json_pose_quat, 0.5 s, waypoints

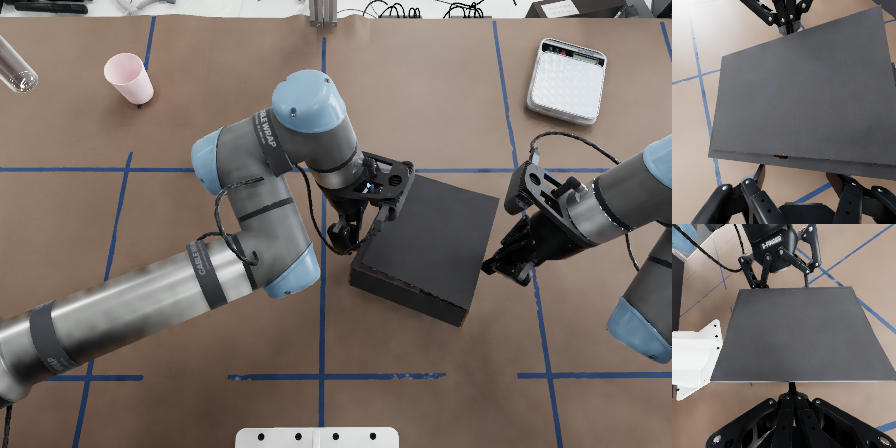R 362 -274 123, -14 42 -90, 84 -42 -33, 0. L 443 -86 86, -17 -30 -94, -91 41 4, 88. Camera 189 -20 792, 35 -1 -94, -1 -100 1
{"right": {"position": [0.362, -0.274, 0.123], "rotation": [0.224, -0.843, -0.488, -0.045], "gripper": 0.000}, "left": {"position": [0.443, -0.086, 0.086], "rotation": [0.156, 0.536, -0.826, 0.080], "gripper": 0.088}}

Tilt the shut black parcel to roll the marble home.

{"right": {"position": [0.359, -0.262, 0.092], "rotation": [0.292, -0.805, -0.474, -0.204]}, "left": {"position": [0.441, -0.095, 0.123], "rotation": [0.010, 0.517, -0.856, 0.015], "gripper": 0.087}}
